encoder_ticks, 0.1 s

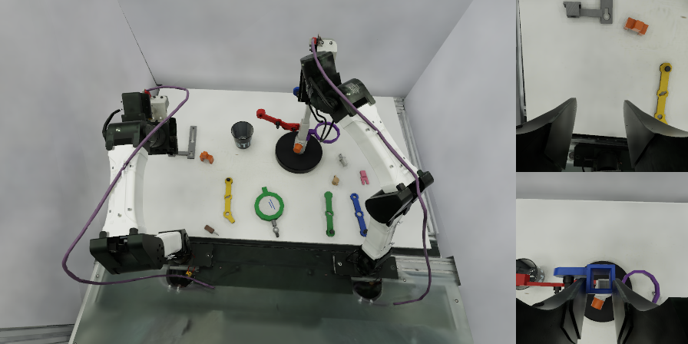R joints 37 108 128 -55 31 19, 428 -81 354, 87 0 -50, 2 -100 2, 28. L joints 9 70 79 -65 2 4, 267 347 251, 57 6 -82, 10 -100 0, 50. Camera -159 42 930, 47 3 -88, 6 -100 0
2473,3280,3503,1419,2398,2266,28,2151,2845,2949,1313,2076,2089,50

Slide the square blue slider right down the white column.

2471,3260,3483,1428,2395,2267,0,2151,2845,2949,1313,2076,2089,50
